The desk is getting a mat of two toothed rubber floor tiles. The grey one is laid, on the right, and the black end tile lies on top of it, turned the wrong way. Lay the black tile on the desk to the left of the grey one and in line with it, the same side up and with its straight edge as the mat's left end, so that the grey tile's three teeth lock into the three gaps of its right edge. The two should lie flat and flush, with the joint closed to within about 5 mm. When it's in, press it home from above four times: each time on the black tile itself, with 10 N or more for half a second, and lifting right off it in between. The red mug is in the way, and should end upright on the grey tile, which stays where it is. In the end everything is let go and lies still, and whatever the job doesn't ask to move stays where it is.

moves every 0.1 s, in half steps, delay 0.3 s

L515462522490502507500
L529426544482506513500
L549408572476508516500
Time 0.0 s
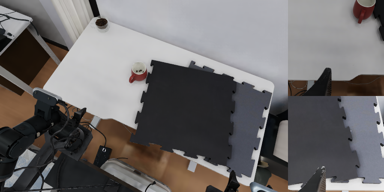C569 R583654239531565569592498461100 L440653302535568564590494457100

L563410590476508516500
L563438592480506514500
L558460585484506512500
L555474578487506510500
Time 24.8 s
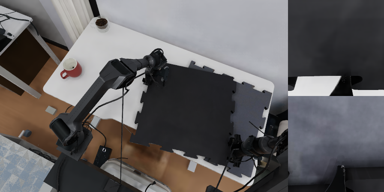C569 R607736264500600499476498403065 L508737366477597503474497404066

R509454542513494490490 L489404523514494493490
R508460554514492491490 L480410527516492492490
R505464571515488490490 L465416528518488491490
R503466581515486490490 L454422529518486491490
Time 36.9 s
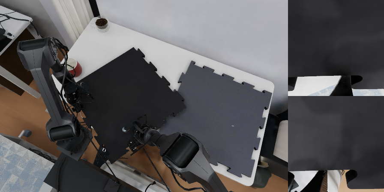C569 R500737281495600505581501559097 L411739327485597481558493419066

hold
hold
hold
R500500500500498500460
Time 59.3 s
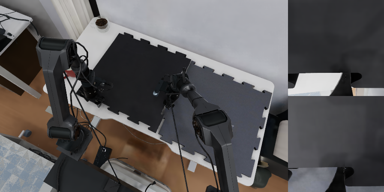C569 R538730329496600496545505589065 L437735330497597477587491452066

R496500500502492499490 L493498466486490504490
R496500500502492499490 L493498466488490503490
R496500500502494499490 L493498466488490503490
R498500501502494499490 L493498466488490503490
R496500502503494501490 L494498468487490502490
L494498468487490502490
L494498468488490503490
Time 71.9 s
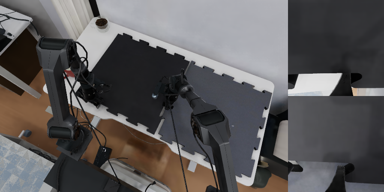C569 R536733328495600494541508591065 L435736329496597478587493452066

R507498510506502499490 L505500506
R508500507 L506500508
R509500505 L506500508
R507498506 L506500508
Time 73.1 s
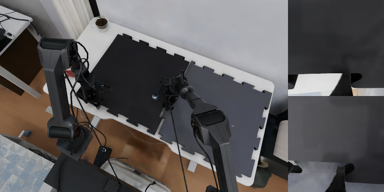C569 R536734327495600495540507591065 L435737328496597478588493452066

R505496506 L503500512
R505496506 L502500510
R503498505 L502500510
R503498505 L501500511
R503498505 L501500511
R503498505 L501500511
R502498504 L502500510
R502498504 L502500510
R502498504 L502500508
L500500509
L500500509
L500500509
L500500509
L500500509
L501500506
L501500506
L501500506
L501500506
L501500506
L500500504
hold
R501494502
R502488504 L502500504
R502490504 L504500503
R504490505 L505500502
R504490505 L504500500
R504490505 L505500502
R504490505 L505500502
R504490505 L505500502
R504490503 L505500502
R502490504 L505500502
R501492502 L504500503
R501492502
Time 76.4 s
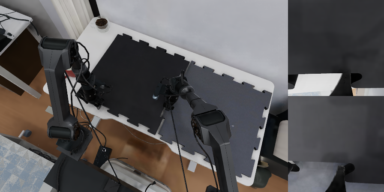C569 R537734328496600495539506592065 L436737328496597478588493453066

R498494501
R498494501
R498494501
R498496501
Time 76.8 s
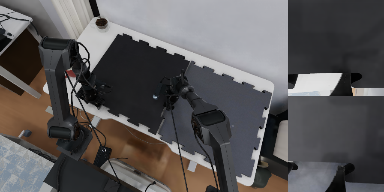C569 R537734328496600495539506592065 L436737328496597478588493453066

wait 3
R499506494 L503504507504500500490
R500514487 L505506511507502501490
R502520486 L505514511509500500490
R502526486500500500490 L504520509508502498490
R503524488 L503516507505502497490
R503520488 L503512507
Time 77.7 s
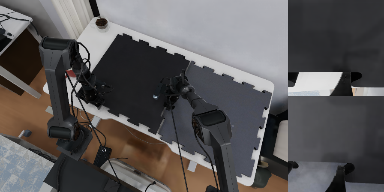C569 R537733328496600496539505592065 L436737328495598478589494454066

R500518487497500499524 L503508507
R500518487497500499524 L503506507
R502520486496500500520 L503506507
R507564459486500498500 L502502508502510499490
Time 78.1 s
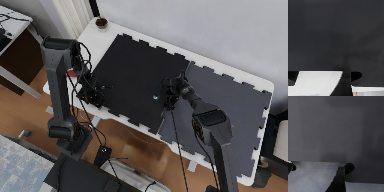C569 R538734328496600498539504592066 L436738328495598480589495455066

R515596433473498495500 L502500510504510498490
R515588438475498494500 L502500508502508499490
R510564455482498495500 L502500508502508499490
R508514470490500498500 L499500503501508502490
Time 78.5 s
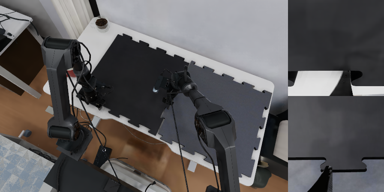C569 R536725335494600507540496592087 L436739328496598480590495457066

R508478480 L497502499502506504490
R508458489 L498504496501506506490
R503460501 L498502496500506504490
R503464501 L499500494
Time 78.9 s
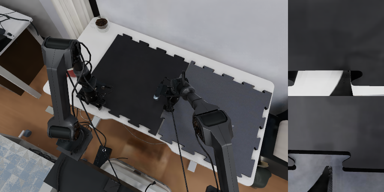C569 R538734326496600498540504592087 L436740328495598481590496457066

R505468496 L499500494498506501490
R506468495 L499500494
R505470497 L499500494
R505472497 L499500494
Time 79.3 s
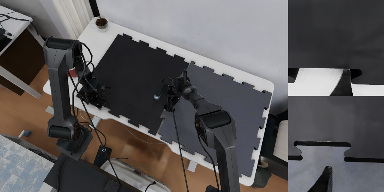C569 R538729327496600499539502592087 L436740328494598482590498457066

R507472497 L500500496
R508472494 L500500496
R507476497 L500500496
R507482497 L500500496
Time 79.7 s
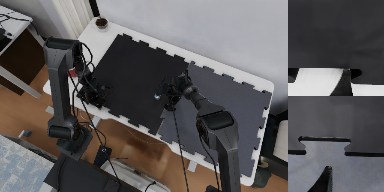C569 R538725326496600500539502592087 L436740328493598482590498457066

R506488499 L500500496
R506490499
R506490499
R504490500
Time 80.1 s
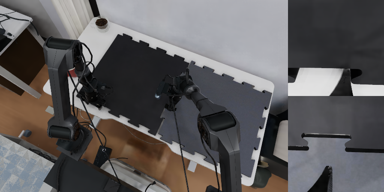C569 R539723326496600500539502592087 L436740328493598482590498457066

R504492500
R503494501
hold
hold
hold
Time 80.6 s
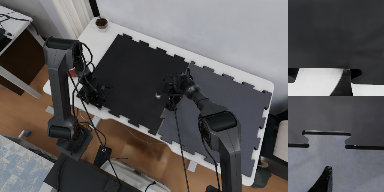C569 R539722326496600499539503592087 L436740328493598482590498457066

hold
L503486505499502503490
L505472511499500503490
L510474506
L512482503
L517490503
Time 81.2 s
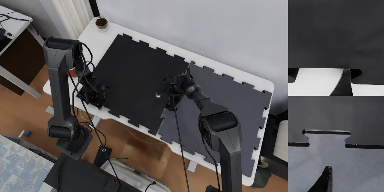C569 R540722326496600499540503592087 L436739328493598482590498457066

L520494504
L521494503
L524496504505502497490
L524506509507502497490
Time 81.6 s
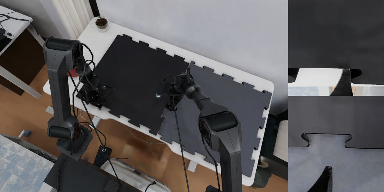C569 R540722326496600499540503592087 L437737327491597479591499458066

L523514511508504494490
L525516510508502494490
L517514508506502495490
L512516507506502495490
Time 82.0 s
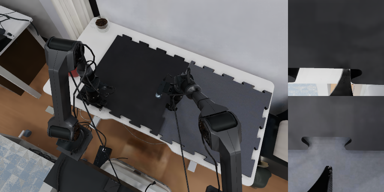C569 R540722326496600499540503592087 L438737326490597478591499458066

L507518506506502493490
L503516505506502493490
L498512505506502493490
L499508507506502495490
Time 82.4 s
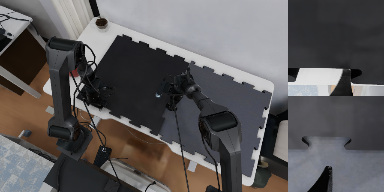C569 R540722326496600499540503592087 L438738326490597479591500458066

L499506507506502495490
L499504507505502496490
L502502508505502496490
L502500508505502496490
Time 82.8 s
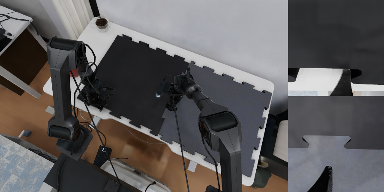C569 R540722326496600499540503592087 L438740326491598480591499458066

L502500508505502496490
L499500507
L501500506
L501500506
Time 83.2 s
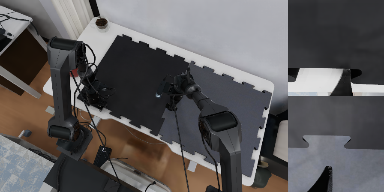C569 R540722326496600499540503592087 L438740326491598480591499458066

L501500506
L501500506
L501500506
L500500504
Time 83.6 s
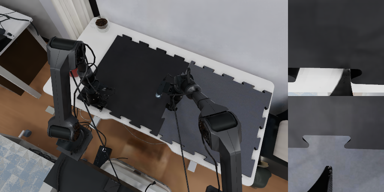C569 R540722326496600499540503592087 L438740326492598481591499458066

L500500504
L502500504
hold
hold
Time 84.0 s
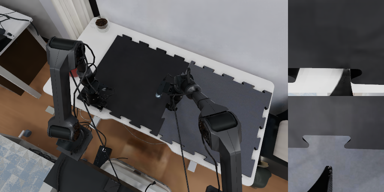C569 R540722326496600499540503592087 L438740326493598481591499458066

L500500500500502500524
L500500500500502500524
L499500498498500501520
L499506494497486504500
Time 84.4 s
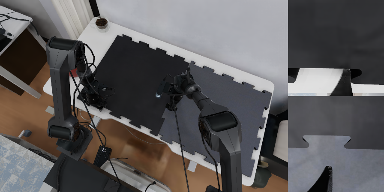C569 R540722326496600499540503592087 L438740326493598482590498456068

L497506495497484504500
L497506495497484504500
L497506495497486504500
L497476495497490504495
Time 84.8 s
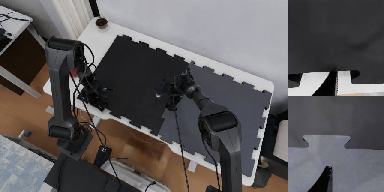C569 R540722326496600499540503592087 L438739327493598483587497450088

L498446492498496501495
L509430491498502501487
L521430488498502501489
L545458474492508502469
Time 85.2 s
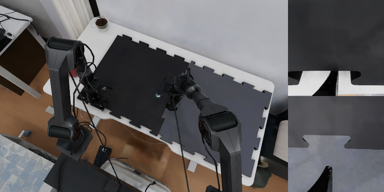C569 R540722326496600499540503592087 L438737328493598483589499455084

L563482466490514502474
L562496466490514502487
L566500475495516503474
L566504480495514503475
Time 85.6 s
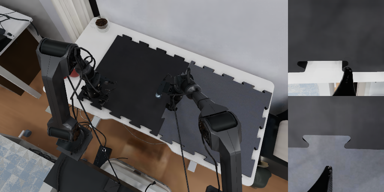C569 R540722326496600499540503592087 L445729330493599486588499452050

L562506477493512503486
L537506476493506503500
L528506476493504503475
L524504475494504505475
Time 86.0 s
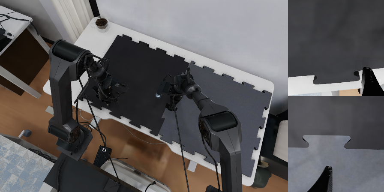C569 R540722326496600499540503592087 L458729330493599487582499443025

L525504477494506505489
L520504477494504505500
L512504479492504506500
L508504479492502506500
